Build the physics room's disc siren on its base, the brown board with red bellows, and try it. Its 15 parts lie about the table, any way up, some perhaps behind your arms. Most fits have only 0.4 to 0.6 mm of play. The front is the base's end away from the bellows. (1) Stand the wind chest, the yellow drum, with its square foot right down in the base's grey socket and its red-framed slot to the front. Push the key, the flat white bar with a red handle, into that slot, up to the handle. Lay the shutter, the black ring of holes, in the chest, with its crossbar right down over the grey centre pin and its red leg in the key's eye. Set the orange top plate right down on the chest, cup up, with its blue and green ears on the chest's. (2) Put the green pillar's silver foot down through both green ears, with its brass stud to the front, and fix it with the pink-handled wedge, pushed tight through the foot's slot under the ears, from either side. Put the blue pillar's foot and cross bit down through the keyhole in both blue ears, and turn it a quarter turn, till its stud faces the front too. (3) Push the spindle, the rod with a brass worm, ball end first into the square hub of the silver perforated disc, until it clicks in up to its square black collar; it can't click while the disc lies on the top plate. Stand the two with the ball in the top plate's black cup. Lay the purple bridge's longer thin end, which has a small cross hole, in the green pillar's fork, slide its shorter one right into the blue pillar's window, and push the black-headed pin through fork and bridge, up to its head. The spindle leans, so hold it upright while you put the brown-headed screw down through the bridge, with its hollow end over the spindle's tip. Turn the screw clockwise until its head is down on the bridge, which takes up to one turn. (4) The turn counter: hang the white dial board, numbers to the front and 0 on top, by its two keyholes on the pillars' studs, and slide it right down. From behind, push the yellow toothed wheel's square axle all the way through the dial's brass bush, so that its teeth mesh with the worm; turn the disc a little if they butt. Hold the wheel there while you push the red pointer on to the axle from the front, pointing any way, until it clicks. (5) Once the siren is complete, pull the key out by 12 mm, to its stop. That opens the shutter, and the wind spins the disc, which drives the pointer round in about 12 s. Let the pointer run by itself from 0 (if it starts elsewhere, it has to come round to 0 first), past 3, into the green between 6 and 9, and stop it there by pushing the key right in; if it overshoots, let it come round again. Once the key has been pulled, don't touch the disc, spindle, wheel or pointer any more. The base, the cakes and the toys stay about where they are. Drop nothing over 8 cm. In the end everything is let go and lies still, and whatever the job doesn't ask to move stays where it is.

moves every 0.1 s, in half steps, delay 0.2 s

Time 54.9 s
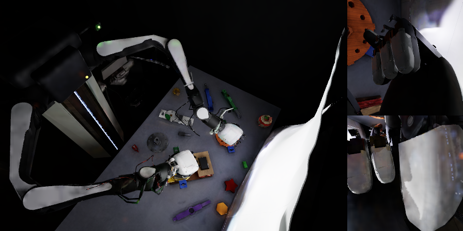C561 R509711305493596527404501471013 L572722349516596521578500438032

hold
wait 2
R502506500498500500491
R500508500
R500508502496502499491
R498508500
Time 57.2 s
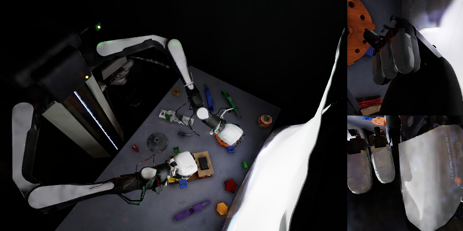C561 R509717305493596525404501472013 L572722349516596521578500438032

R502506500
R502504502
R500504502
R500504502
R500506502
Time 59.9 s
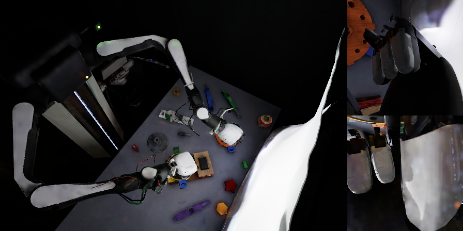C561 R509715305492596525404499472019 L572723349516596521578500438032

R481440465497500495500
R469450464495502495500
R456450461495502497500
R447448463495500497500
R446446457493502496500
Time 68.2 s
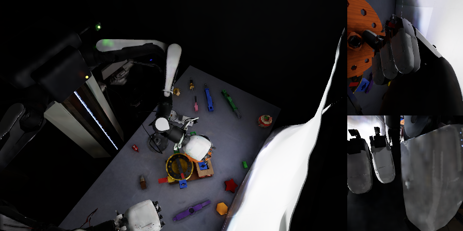C561 R478683253497599513404501473019 L527703321513599512584495446025

L433510444504504499490
L445512453
L455510463504502499490
L466512472
L471512475
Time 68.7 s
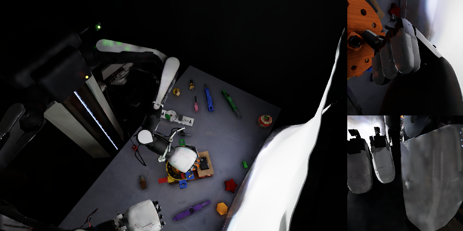C561 R478683253497599513404501473020 L514704311514598516584497445025

L476512480
L479512483502502500490
L485510486
L488512489
L491514494
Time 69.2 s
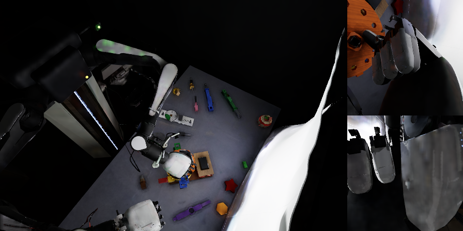C561 R478683253497599513404501473020 L510705308514597517583497445025

L495516497
L497516497
L498510498
L497504497
L497502497
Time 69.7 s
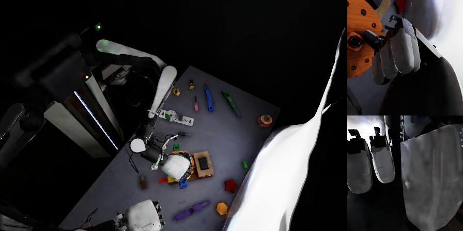C561 R478683253497599513404501473020 L510708308514597517583498445025

L497502497
L497502497
L498502498
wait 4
L500504500
L500506502500500498490
L500508502
L500510502
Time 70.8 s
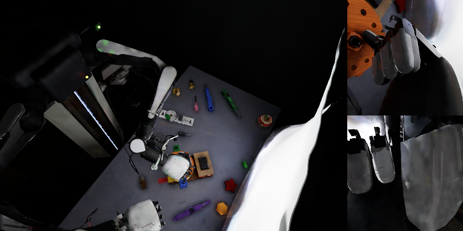C561 R478683253497599513404501473020 L510709308515597517583497444025

L500510500
L500508500
L500506498
L500504498
L501502494
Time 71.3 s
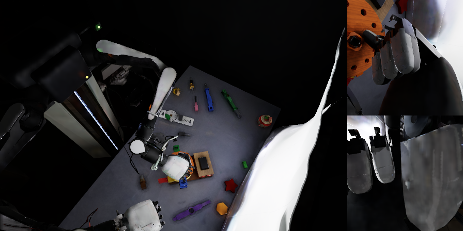C561 R478683253497599513404501473020 L510710308515597517583497444025

L502500492
L499502494
L499502494
L501502496
L501504496
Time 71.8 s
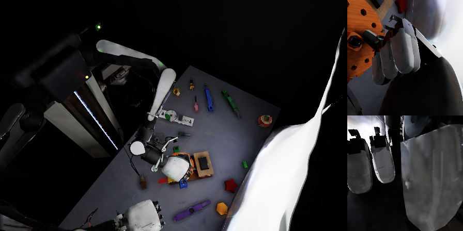C561 R478683253497599513404501473020 L510711307516597518583497445025

L501504496
L501506496
L500508498
L500510498
L500512498502500502490
L500512500
L500512498
L498512498
L498512500
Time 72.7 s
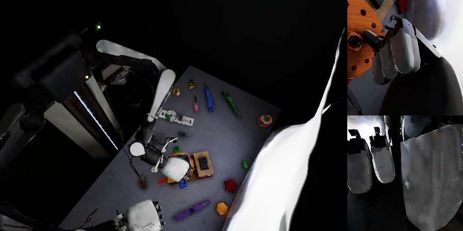C561 R478683253497599513404501473020 L510711307516597519584497445025

L500512500
L500512500
L498512500
L498512498
L498512498
L498510498
L498510500
L498510498
L498510498
L498510498
L498506498
L497502497
L495502497
L491502494
L491504494
L493504494
L493506494
L493508494
L495510497
L497510497
L497510497
L497510497
L497510497
L497510497
L497510497
L497510497
L497510497
L497510497
L497510497
L497510497
L497510497
L497510497
L497510497
L497506497
L495502497
L493504494
L492504492
L490504491
L490504491
L492506492
L492508492
L493508494
L495510495
L495510495
L493510496
L493510496
L493510496
L493510494
L493510496
L493510496
L493510496
L493510494
L493510496
L493510494
L493510496
L493510496
L497504495508502500490
L501498494517502496490
L499502494513496497490
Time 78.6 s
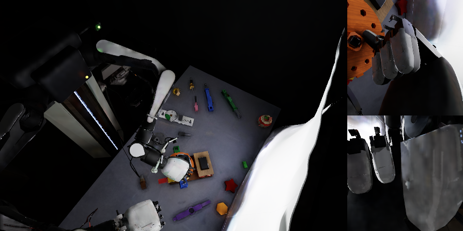C561 R478683253497599513404501473020 L510711307517596521584497446025

L497506497502492500490
L495506497498498500490
L495508497498506498490
L497508495500504500490
L497508495
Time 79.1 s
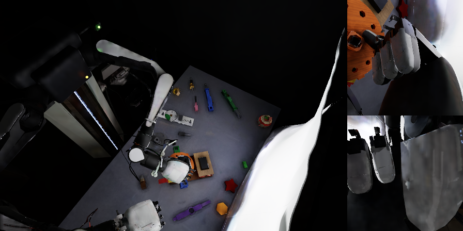C561 R478683253497599513404501473020 L510711307519594527585498447025

L497508495
L499508496
L499508496
L497508495
L497508495
L499508496
L499508496
L499508496
L497508495
L498508498
L497508497
L497508495
L497508495
L498500498
L500492498502500500490
L501488496
L501482496502500498490
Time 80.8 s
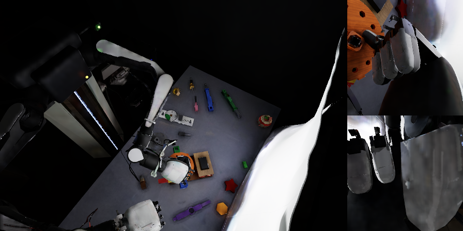C561 R478683253497599513404501473020 L510711307519594528585499447025

L502484500
L502486500
L499484504493500496490
L496484507487500495490
L498484510489500493490
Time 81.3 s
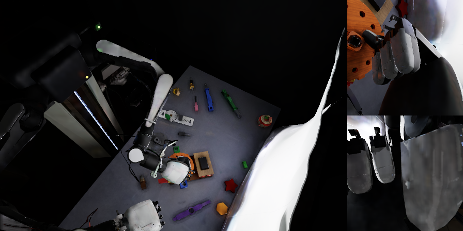C561 R478683253497599513404501473020 L510711306519594527585498447025

L500488510495500495490
L501490506
L501492504
L501492504
L501490504
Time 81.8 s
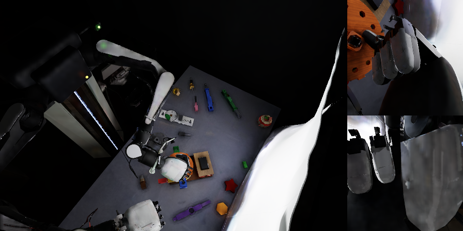C561 R478683253497599513404501473020 L509710307521595521584493446025

L502492502
L504494501
L502496500
hold
hold
